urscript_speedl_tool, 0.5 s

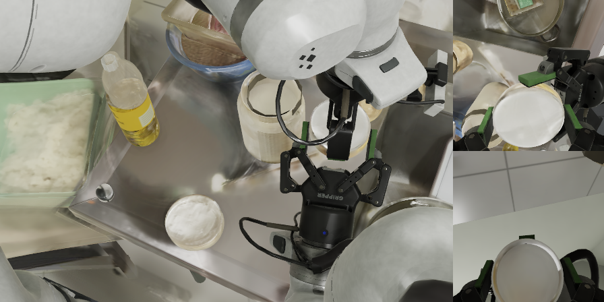R 87 656 415, 18 -54 82, -98 0 22, 87. L 87 658 408, 0 100 0, -20 0 -98, 88. Camera 891, -9 86 50, 99 11 0

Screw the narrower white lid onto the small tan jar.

speedl(in_tool([0.002, 0.000, -0.018, 0.00, -0.01, -0.01]), a=5) # right
rq_move(0) # right
speedl(in_tool([0.000, -0.001, 0.000, 0.00, 0.00, 0.00]), a=5) # left
rq_move(51) # left
